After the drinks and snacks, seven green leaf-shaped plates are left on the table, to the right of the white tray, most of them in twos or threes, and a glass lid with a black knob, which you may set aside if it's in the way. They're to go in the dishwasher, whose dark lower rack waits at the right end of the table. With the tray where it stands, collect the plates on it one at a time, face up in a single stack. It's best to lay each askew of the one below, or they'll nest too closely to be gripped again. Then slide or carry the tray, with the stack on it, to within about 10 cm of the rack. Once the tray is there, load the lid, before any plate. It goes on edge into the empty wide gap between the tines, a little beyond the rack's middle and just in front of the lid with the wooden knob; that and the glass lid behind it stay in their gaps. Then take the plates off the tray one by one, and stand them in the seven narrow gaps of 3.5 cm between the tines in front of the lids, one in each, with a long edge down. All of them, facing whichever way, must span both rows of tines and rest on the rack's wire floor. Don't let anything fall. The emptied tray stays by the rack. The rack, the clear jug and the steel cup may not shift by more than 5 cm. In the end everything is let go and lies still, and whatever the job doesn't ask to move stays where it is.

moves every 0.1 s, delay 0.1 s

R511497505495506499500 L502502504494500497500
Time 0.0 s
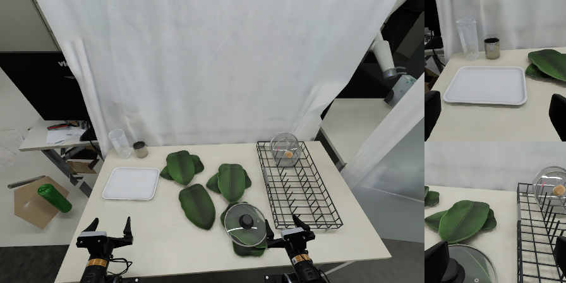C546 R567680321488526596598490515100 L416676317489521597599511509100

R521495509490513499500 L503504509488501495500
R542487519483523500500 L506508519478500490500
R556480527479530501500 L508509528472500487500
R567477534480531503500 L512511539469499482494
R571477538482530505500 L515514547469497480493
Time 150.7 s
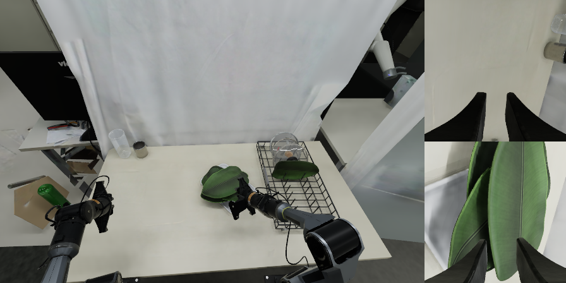C546 R532703360469573561464431563028 L409673331488581557484442580019

R496512506
R499504505
R500499504
R500498504
R500498504
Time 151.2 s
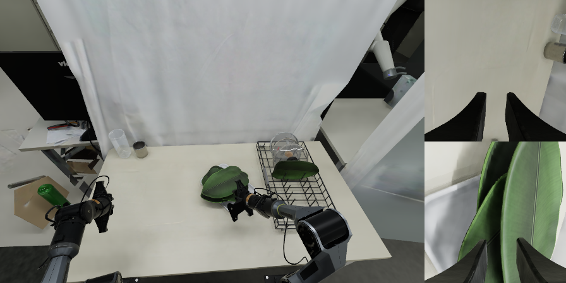C546 R531707361467573560462432563028 L409673331488581557484442580019

R500498504
R500498503
R500498502
hold
hold
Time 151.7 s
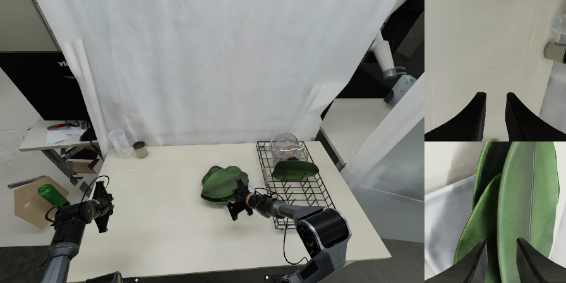C546 R531707361466572561464430562028 L409673331488581557484442580019

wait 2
R498503502
R497506503
R496510505
R496513505
R495510507
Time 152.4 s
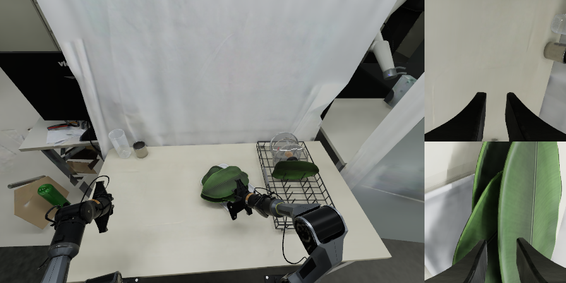C546 R531709363466572561465431563028 L409673331488581557484442580019

R493506508
R492501510
R491500510
R492500508
R493502505
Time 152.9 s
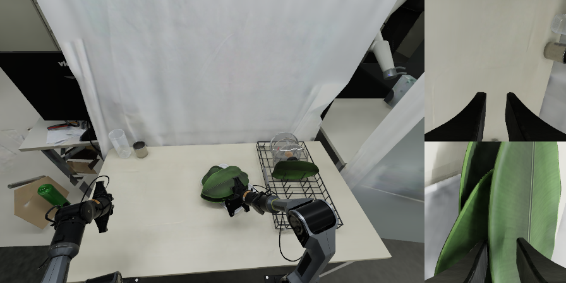C546 R529710367466571562465429561028 L409673331488581557484442580019

R495504502
R496504500
R497506498499499500472
R498508497499499500472
R498507498499499500486
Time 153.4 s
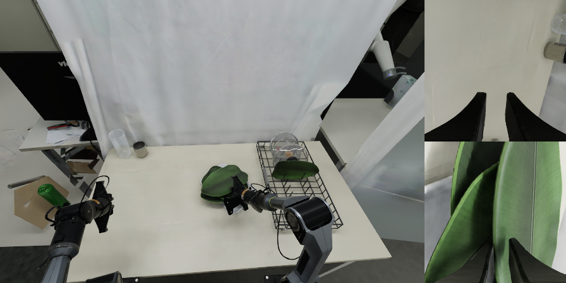C546 R528711369466571562465429562006 L409673331488581557484442580019

R498506497499499499495
R499502496498500499495
R500498496498500498495
R499490497499500498495
R498482499
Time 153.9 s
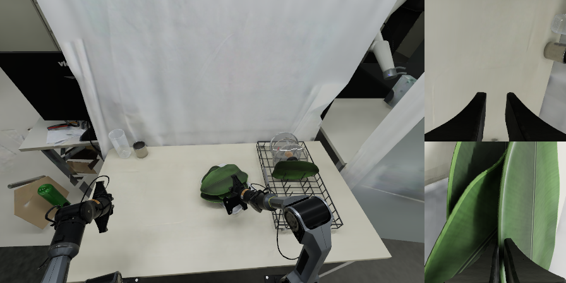C546 R527710370465570562465429561005 L409673331488581557484442580019

R497471501500502498495
R496465502501503498496
R497461500502504498500
R500459497502505498500
R498456499502503498500
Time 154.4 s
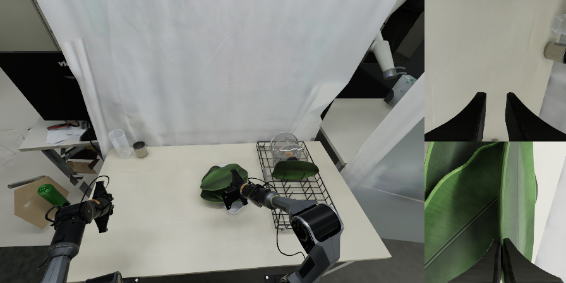C546 R527699371471571564464430562002 L409673331488581557484442580019

R497455501501502499500
R496468501
R496480498
R496488498
R497489499
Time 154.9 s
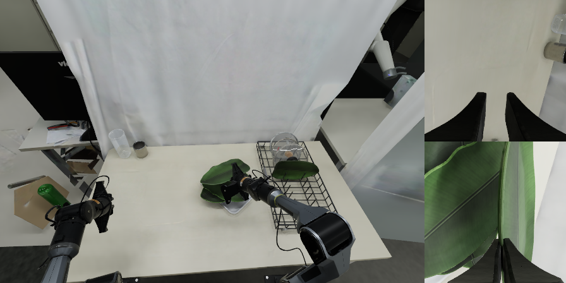C546 R527691371473572564465431563002 L409673331488581557484442580019

R497489500
R496488500
R496490500
R497493501
R499497501
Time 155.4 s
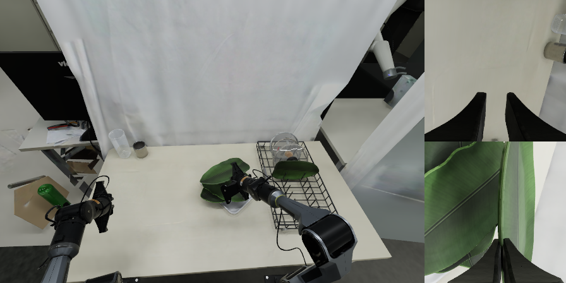C546 R526689371472571565464430562002 L409673331488581557484442580019

R500499500
hold
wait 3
R506496498496507505498
R512491497493514510498
R520484494488526518498
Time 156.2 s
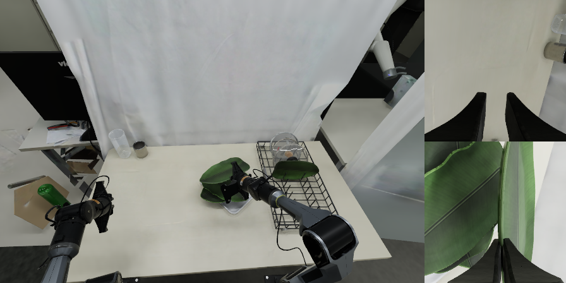C546 R526687370473572564470430565002 L409673331488581557484442580019

R527478494485534524498
R532474493484540528498
R534473493483541530498
R534474493484542531498
R534474494484542532498
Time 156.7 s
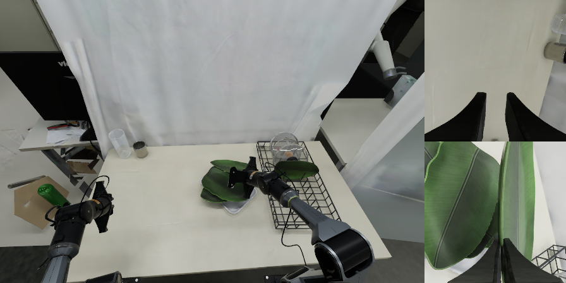C546 R538676368479576561531446578002 L409673331488581557484442580019

R534474494485542532498
R535473495486542531498
R536474496487542531498
R537475498488543531498
R539476499488543530498
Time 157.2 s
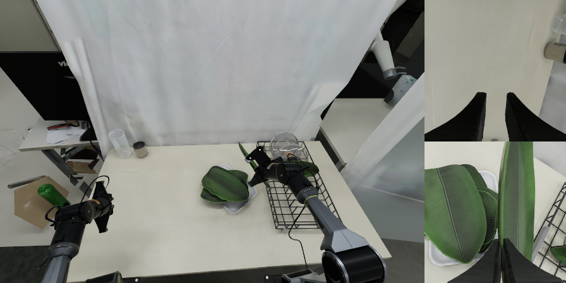C546 R550666366481579558582480554002 L409673331488581557484442580019

R541477500489544530498
R544480501489544529498
R546482503490544529498
R548487506491544529498
R550492509491545529498
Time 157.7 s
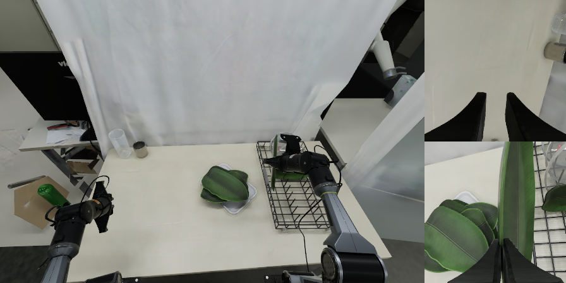C546 R568655368486580559598521495002 L409673331488581557484442580019

R553498511490545529498
R555500512490545529498
R557503513492545529498
R558505513492545529498
R561510515493544529498
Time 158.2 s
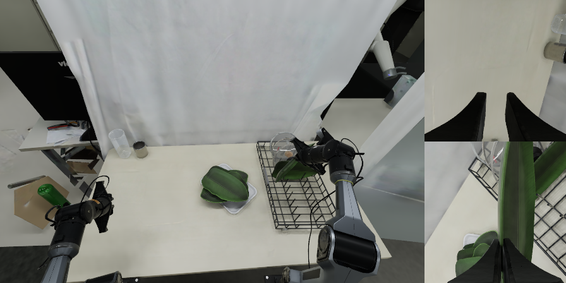C546 R592651374493581558555552434002 L409673331488581557484442580019

R563513516493544530498
R554526520493535527498
R545536523493527524498
R526540517494515516498
R512539510494507509498
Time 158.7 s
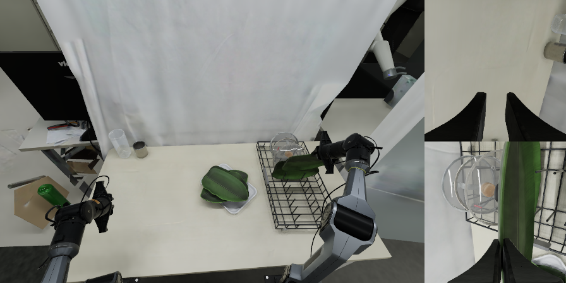C546 R613660382492584554501554416002 L409673331488581557484442580019

R504526504496503504498
R502515502498501502498
R502510501
R502509500
R501509500
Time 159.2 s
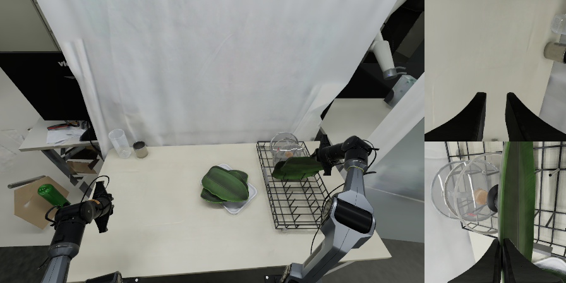C546 R613664383491584553498553415002 L409673331488581557484442580019

R501509500
R501508500
R501506500
R500504500
hold
hold
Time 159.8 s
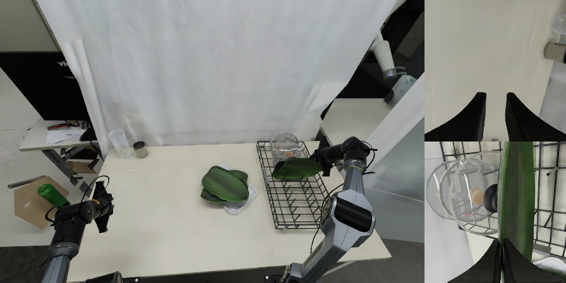C546 R613666383490585552498552414002 L409673331488581557484442580019

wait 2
R501505500499500500498
R502511500
R502520501497500499498
R501526503496500499498
R501531505495500500498
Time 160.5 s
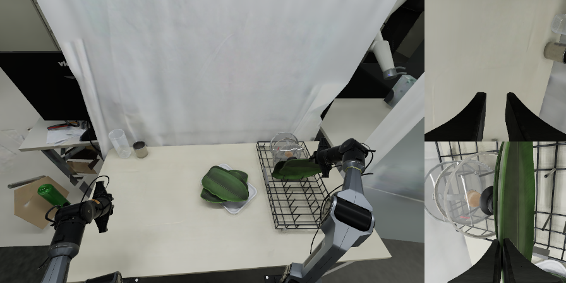C546 R614671384490586550497550414002 L409673331488581557484442580019

R501533506494500499498
R500534507492500499498
R499534508492500499498
R499531508492500499498
R500525508493500499498
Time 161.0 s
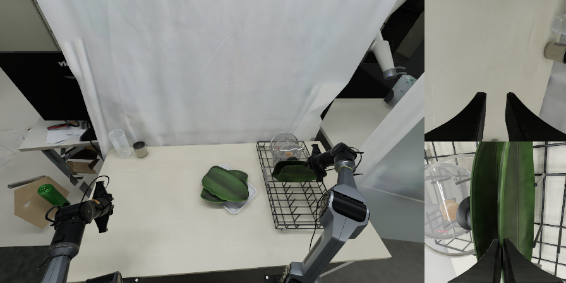C546 R614686386490591541498541409002 L409673331488581557484442580019

R501517507495501499498
R501513505496501499498
R500506503497500499498
R500502502
R500499501499500499514
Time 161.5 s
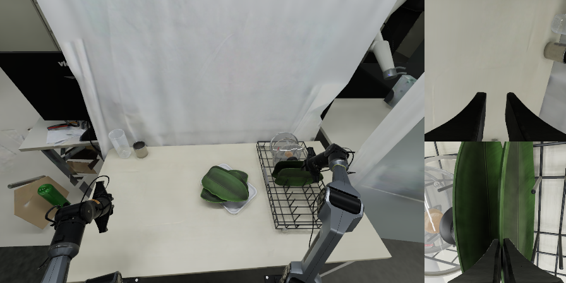C546 R614692388490592537497537407002 L409673331488581557484442580019

R500499501499500499512
R500500501499500499527
R499501501498500499519
R498502500498500500510
R499503499
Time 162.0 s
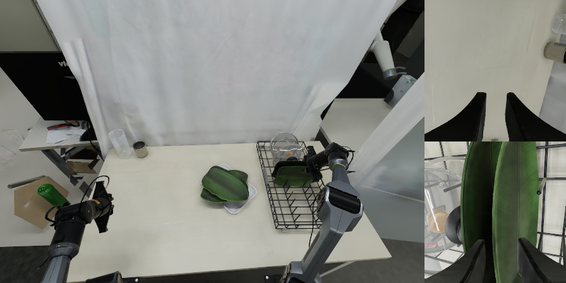C546 R614690389491592538498538407031 L409673331488581557484442580019

R498504498
R498504498
R498504498
R499502498
R499501498
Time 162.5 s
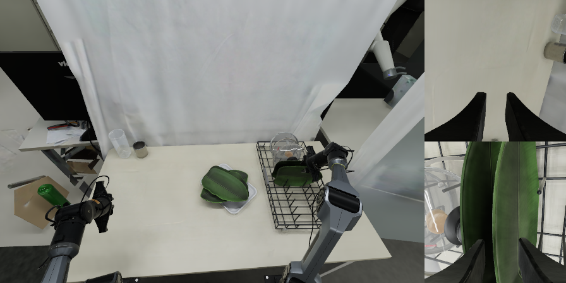C546 R614691389491593536498536407031 L409673331488581557484442580019

hold
hold
hold
R500489500
R500478500
R490464493500495495500
